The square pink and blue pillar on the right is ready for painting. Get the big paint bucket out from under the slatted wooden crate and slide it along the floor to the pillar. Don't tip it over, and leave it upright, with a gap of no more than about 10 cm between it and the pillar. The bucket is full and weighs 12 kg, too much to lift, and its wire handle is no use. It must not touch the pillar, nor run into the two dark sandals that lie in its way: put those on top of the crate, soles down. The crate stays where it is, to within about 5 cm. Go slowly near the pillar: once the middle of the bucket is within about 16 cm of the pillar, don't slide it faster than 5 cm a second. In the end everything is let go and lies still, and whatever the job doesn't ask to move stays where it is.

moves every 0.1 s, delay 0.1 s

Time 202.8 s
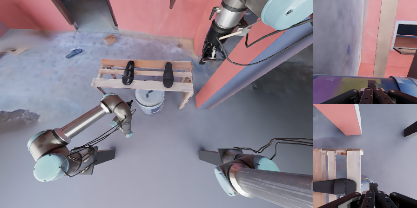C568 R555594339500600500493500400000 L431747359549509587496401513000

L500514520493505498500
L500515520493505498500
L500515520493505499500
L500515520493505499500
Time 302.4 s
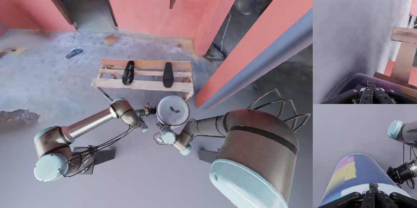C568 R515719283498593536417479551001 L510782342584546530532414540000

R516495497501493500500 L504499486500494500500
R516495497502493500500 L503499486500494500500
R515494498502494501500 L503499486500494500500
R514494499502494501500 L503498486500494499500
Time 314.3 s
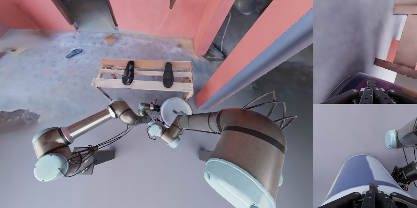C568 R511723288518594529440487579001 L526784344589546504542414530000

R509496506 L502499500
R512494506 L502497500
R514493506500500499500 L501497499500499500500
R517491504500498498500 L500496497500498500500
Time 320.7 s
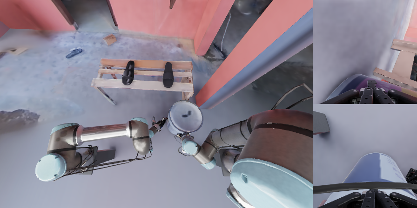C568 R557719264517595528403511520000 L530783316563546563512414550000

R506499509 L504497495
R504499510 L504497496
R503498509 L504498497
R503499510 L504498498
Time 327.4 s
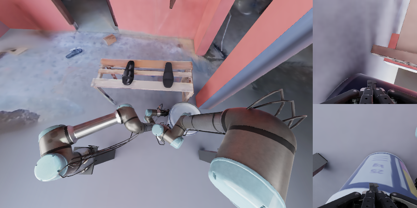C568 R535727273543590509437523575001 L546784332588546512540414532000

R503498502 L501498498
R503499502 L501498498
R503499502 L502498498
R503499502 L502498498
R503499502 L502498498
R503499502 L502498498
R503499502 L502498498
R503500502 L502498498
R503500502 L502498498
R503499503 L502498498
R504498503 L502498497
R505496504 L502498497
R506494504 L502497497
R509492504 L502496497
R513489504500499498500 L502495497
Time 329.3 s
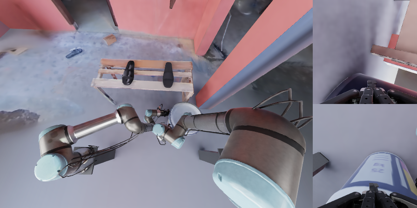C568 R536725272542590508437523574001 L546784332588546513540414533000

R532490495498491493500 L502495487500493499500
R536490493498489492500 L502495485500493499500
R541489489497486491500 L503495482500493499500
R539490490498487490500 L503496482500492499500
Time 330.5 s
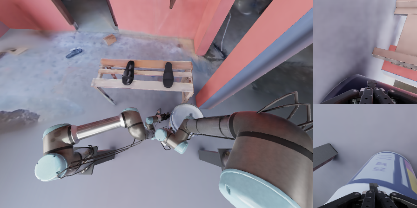C568 R542724266547588509430531565000 L545784326583546532532414540000

R556492483495478485500 L508497474499491499500
R554491485495480485500 L507497471500488499500
R558491483495477484500 L509497470499490499500
R564491480494475483500 L511498468499492499500
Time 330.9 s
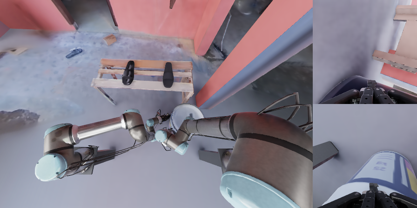C568 R545724264549586511428534560000 L545784324581546537529414542000

R559491484495478484500 L511498468500488499500
R562491484494476483500 L510499465500486499500
R569491480493474481500 L513498464500489499500
R500500500500500500500 L500500500500500500500
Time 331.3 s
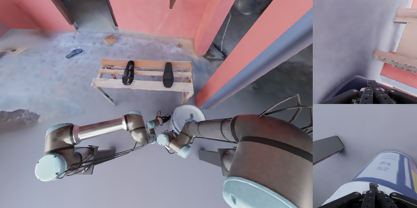C568 R549723261552585512425538554000 L545784322578546542526414544000

R500500500500500500500 L500500500500500500500
R486501501502504503500 L494499510
R485501501502505504500 L494498513500503500500
R485501500501504503500 L494498512
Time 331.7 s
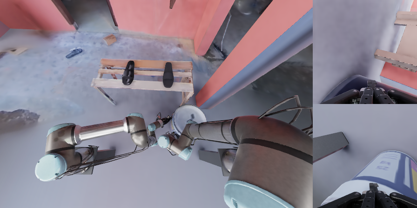C568 R552723260554583514424541551000 L545784320577546544525414545000

R485501501501504503500 L496498508
R488501502500503502500 L498499504
R493501501 L499499502
R497502500
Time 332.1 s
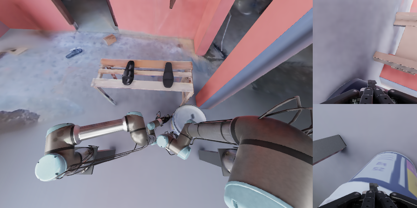C568 R549723260553584513425539553000 L544784322577546544525414544000

hold
hold
hold
hold
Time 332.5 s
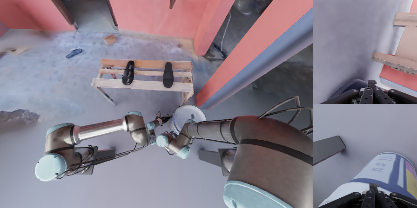C568 R548723260552584512425539553000 L544784322577545544525414544000

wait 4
R499494498 L496498500
R497488497 L492495499
R496482495 L488492499
R495478494 L485491499
R495481495 L487492499
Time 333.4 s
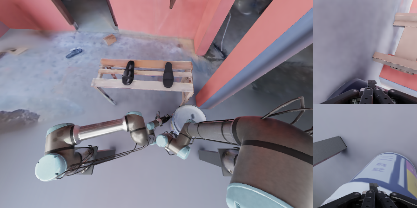C568 R548721259553584512425539554000 L543783322577545544525414544000

R496480496 L486492499501502500500
R497479497 L486491499501503501500
R497477498 L485490498502504501500
R497475498 L484490498502504501500
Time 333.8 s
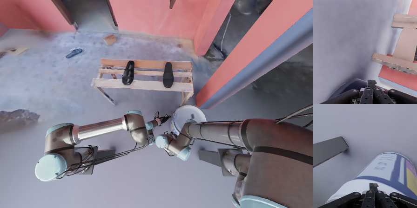C568 R548717258553584512425539554000 L539781321578545543526414544000

R497475499 L483489498502504501500
R498474499 L483489498502505501500
R498474499 L483489498502505501500
R498476499 L484490498502505501500
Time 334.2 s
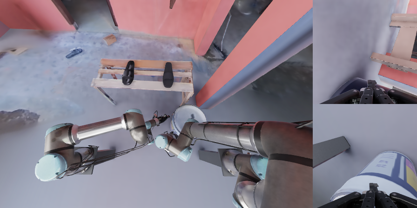C568 R547711258553584512425539554000 L536778321579545541528413541000

R499476501501499501514 L485490497502505501500
R500476503501498501506 L485489496502505501500
R501476504501498501506 L486488495503505502500
R503475505501497501506 L486488494503505502500
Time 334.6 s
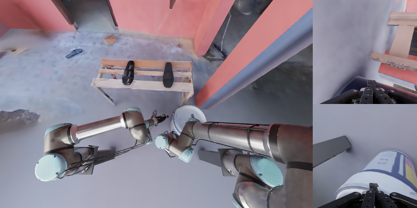C568 R547705258552584512425539553004 L532776320580546539531413539000

R504475506501497501500 L486488493503505502500
R504475507501497501500 L486488492503505501500
R504475507501497502500 L486488492503505501500
R504477506501498502500 L487488493502505501500
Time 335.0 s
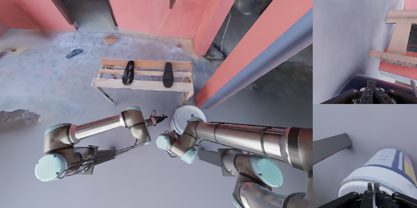C568 R548699260551585514423537552006 L528773318581546536534413535000

R505478507501498502506 L489488492502505501500
R506478508501498501506 L491488490502505501500
R506478510501497501506 L492488489502505501500
R507478511501497501506 L492488487503505502500
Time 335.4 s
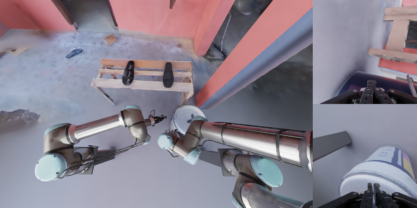C568 R548694261549586516422536551008 L526770316582546534536412532000

R507478511501497501500 L493488487503505502500
R507478511501497502500 L493487486503505502500
R507478511501497502500 L494487485503506501500
R507479511501497502500 L494488486502505501500
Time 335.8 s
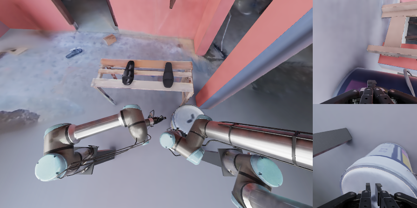C568 R550689264548586517420535549013 L524767313583546532538412529000

R507479511501498501506 L494488486502505501500
R507479511501498501506 L494488486502505501500
R507479511501498501506 L494488486503505501500
R507479511501497501506 L494488485503506502500
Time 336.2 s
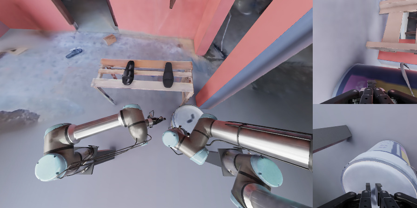C568 R551685267547586519419533548014 L523764309584547529540412526000

R507478511501497502500 L494488485503506502500
R508478511501497502500 L495488485503506502500
R508478511501497502500 L495488485502506501500
R507479510501497501500 L495488486502505501500
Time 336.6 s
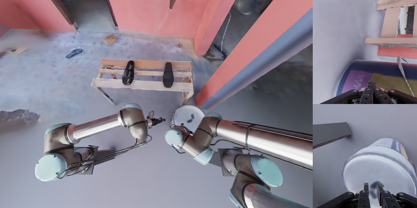C568 R553680269545587520417532546019 L521761306584547526543412521000

R508480510501497501506 L495488485502505501500
R508480510501498501506 L495488485502505501500
R509479510501498501506 L495488485503505501500
R509479511501498501506 L494488485503505501500
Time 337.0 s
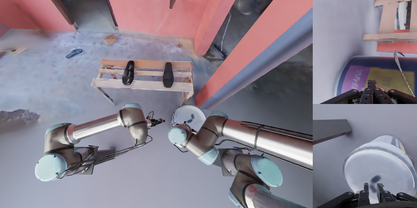C568 R554675272543587522416530545020 L520759302585548524544412518000

R510479511501497502500 L494488485503505502500
R510479511501497502500 L494488485503506502500
R510479511501497502500 L494488485502506502500
R509480510501497501500 L495488486502505501500
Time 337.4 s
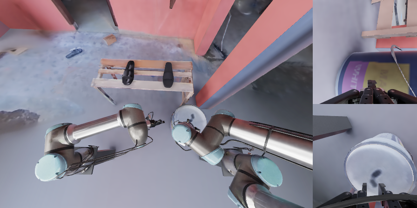C568 R557670274542588524415529543025 L519756299585548521546412514000

R510480509501497501506 L495488486502505501500
R511480509501497501506 L495488485502505501500
R512480509501497501506 L495488485503505501500
R513481509501498501506 L495488485503506501500
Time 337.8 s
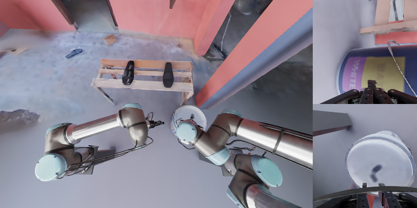C568 R559665277540588525413527541026 L518753295585549518548413511000

R514481509501498501500 L495488485503506501500
R514481509501498502500 L494488485503506502500
R514481509501497502500 L494488484503506502500
R513482508501497502500 L495489485502505502500
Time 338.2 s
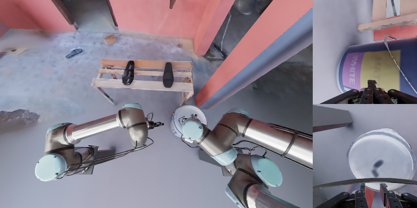C568 R562661279538588527412526540030 L516750292586549516549413506000

R514482508501497501506 L497489485502505501500
R514483507501497501506 L499489485502505501500
R515483507501498501506 L500489484502505501500
R517483507501498501506 L501489484503505501500
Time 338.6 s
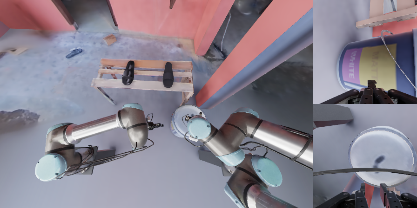C568 R565656281536589528411525538032 L516747288586550513550414503000

R517483507501498502500 L502489483503505501500
R518483507501497502500 L502489483503506501500
R517483507501497502500 L502490483503506502500
R516484507501497502500 L502490484502505502500
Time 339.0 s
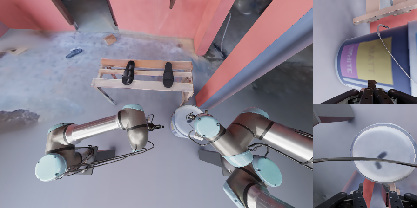C568 R569652283535589529410523537037 L516745284586551510551414499000

R516484507501497501506 L504491484502505502500
R516484507501497501506 L506492485502505502500
R517484507501497501506 L508493485502505501500
R517484507501498502506 L509494484503505501500
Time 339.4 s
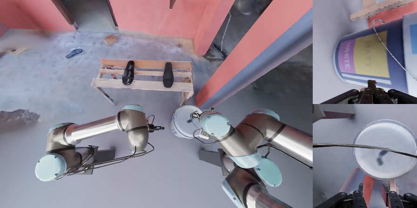C568 R573649285533589531409522535038 L517742280585552508552415495000

R518484506501498502500 L510494484503506501500
R518484506501498502500 L510494484503506501500
R518484506501497502500 L511494485503506502500
R517485506501497501500 L510494485502505502500
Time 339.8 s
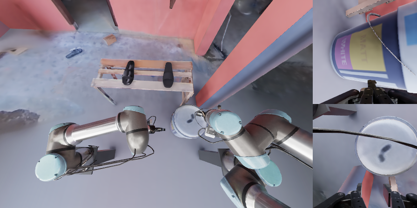C568 R577644287531589533408520533042 L520741276585552505553416490000

R516485506501497501506 L510494485502505502500
R516485506501497501506 L510494485502505502500
R517484506501497502506 L511494485502505501500
R517484506501498502506 L511494485502505501500
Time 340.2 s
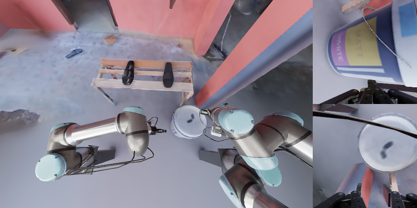C568 R581641288529589534407519531044 L522739273584554503553416487000

R518484506501498502500 L511494485503505501500
R518484506501498502500 L511494485503506502500
R518484506501497501500 L511494484503506502500
R517485506501497501500 L511495485502505502500
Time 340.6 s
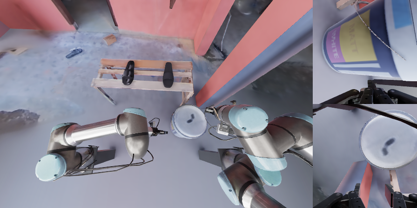C568 R585637290527590535406517530049 L525738270584554500554417483000

R516485506501497501507 L511495485502505501500
R516485506500497501507 L511495486502505501500
R517485506500497502507 L511495486502505501500
R517484506501497502507 L512494486503506501500
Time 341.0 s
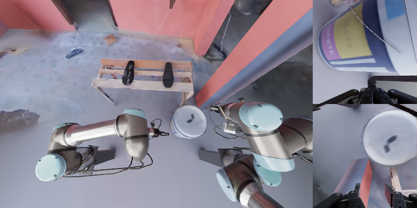C568 R589634292525590536405516527050 L527737266583555498554418479000

R517483507501498502500 L512494485503506502500
R517483507501498502500 L513494485503506502500
R517483507501498501500 L513494485503506502500
R516484507501498501500 L512494486502505501500
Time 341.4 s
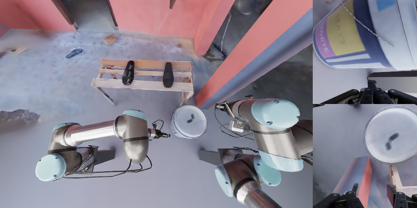C568 R594629294523590537404514525055 L530735262582557495554420474000

R516484506501497501506 L513494487502505501500
R517483506501497501506 L514495488502505501500
R517483506501497502506 L515495489502505501500
R517483507501497502506 L516495490503505502500
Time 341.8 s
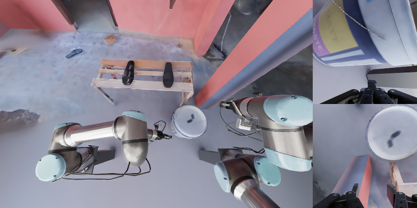C568 R597626295522590538404513524057 L533734260581558493553421471000

R517483507501497502500 L516495490503505502500
R517483507501497502500 L516495490503506502500
R517483507501497501500 L516495490503506501500
R516484506501498501500 L515495490502505501500
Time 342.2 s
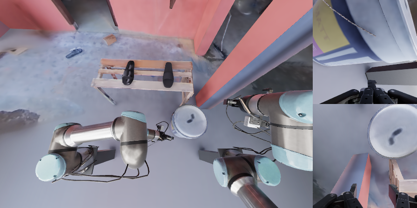C568 R601622297519590539403511521061 L537733257580559491553422467000

R516484506501498501506 L516495492502504501500
R516483506501498502506 L517494494501503501500
R517483506501497502506 L518494496
R517483507501497502506 L519494497
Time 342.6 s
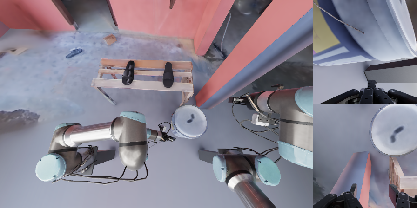C568 R605619298517590540402510520063 L541731255579560489553423464000

R517483507502497502500 L519494498
R517483507502497501500 L519494498
R517483507502497501500 L519495498501501500500
R516483506 L518495498
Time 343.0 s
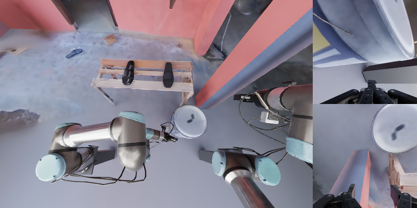C568 R610614301515590542402508517067 L546730255579560488553423463000

R516483506501498501506 L515496500
R516483506501498502506 L512496502
R517483506501498502506 L510496503
R517483506501497502506 L508496504
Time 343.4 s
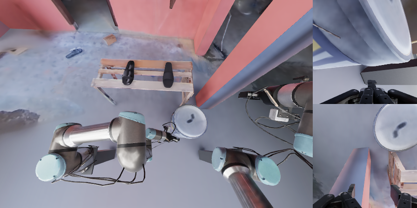C568 R614611302513590543401507516071 L549729254579560488553424462000

R517483506501497502500 L508497505
R517483507501497501500 L507497505
R517483507501497501500 L507497505
R516484506 L507497505
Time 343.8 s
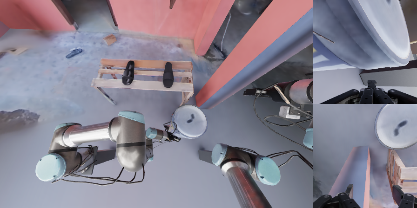C568 R617607304511589543401505514073 L551728255579560488553424462000

R516484506501497501506 L505497505
R516484506501497502506 L504497504
R517484507501497502506 L503497504
R517484507501497502506 L503498504
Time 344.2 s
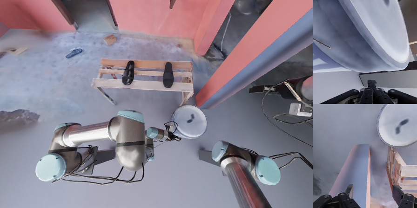C568 R621603305509589544401504511075 L552728256579560488553424462000

R517484507501498502500 L503498504
R517483507501498502500 L503498504
R517483507501498501500 L502498504
R516484506501498501500 L502498504
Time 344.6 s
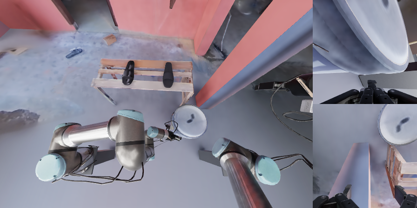C568 R625600307507589545400503509079 L553727257579560488553424462000

R516484506501497501507 L502498504
R516485506501497501507 L502498503
R516485506501497502507 L502498503
R516485506501497502507 L502498503
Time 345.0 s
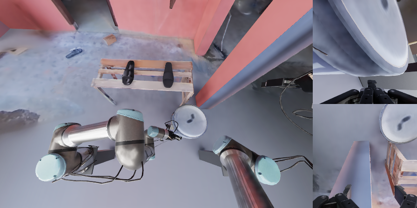C568 R629596309505589546400502507081 L553727258579560488553424462000

R515486506 L501498503
R514486506 L501498503
R512487505500498501500 L501498503
R511489505 L501498502
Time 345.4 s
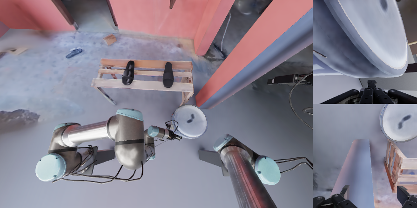C568 R633593310503588547400500505086 L553726258579560488553424462000

R510490504 L501499502
R509491504501498501500 L501499502
R508492503 L501499502
R506493502 L501499502
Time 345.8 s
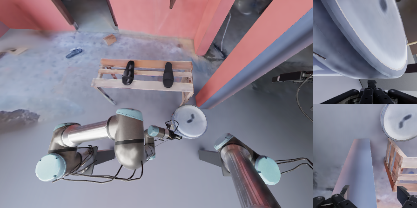C568 R636590311502588547400500504086 L554726259579560488553424462000

R505494502
R505494502
R505495502
R505495502
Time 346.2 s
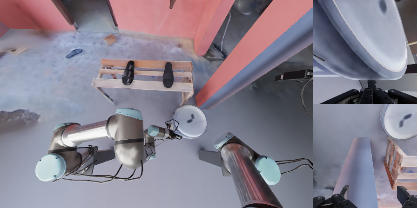C568 R637589312501588548400499503086 L554726259579560488552424462000

R504495502500499501500
R504496502
R503496502
R503496501
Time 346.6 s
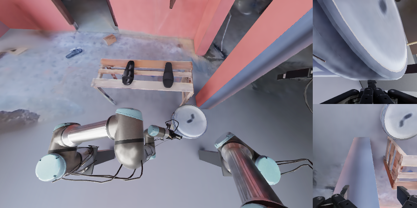C568 R638588312500588548400499503086 L554726259579560488552424462000

R503496501
R503497501
R503497501
R503497501
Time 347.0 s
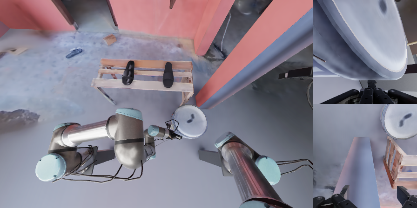C568 R639587313500588548400498503086 L554726259579560488552424462000

R503497501
R502497501500499500500
R502497501
R502497501
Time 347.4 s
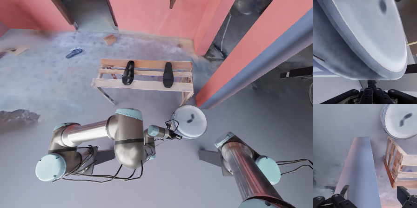C568 R640586313500588548400498502086 L554726259579560488552424462000

R502497501
R502497501
R501498500
hold
